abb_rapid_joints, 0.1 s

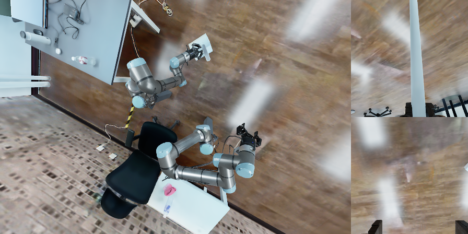R joints 45 -126 111 -96 -69 -42, 383 -432 1109, 48 2 -88, -2 100 1, 88. L joints 59 -48 117 -215 -86 8, 678 142 748, 75 -36 -56, 52 84 16, 18. Camera 486 -67 1959, -36 7 -93, 51 -82 -26
T_ROB_R: MoveAbsJ [44.9,-125.5,111.0,-95.9,-69.2,-42.0], vmax, fine, tool0;
T_ROB_R: g_MoveTo 87.6;
T_ROB_L: MoveAbsJ [59.3,-48.4,117.3,-214.5,-85.8,7.8], vmax, fine, tool0;
T_ROB_L: g_MoveTo 18.2;

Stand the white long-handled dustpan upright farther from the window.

T_ROB_L: MoveAbsJ [57.0,-47.0,114.2,-212.7,-88.0,9.3], vmax, fine, tool0;
T_ROB_L: g_MoveTo 0.0;
